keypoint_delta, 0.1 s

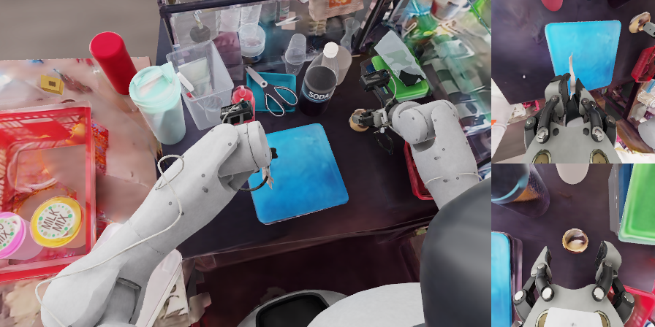R 349 877 490, -20 82 54, 93 0 36, 87. L 36 758 304, 20 93 31, 95 -26 16, 8. Camera 954, 0 93 36, 100 0 0

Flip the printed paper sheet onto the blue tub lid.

R500500500504500501496500498 L526516505491501499506497501
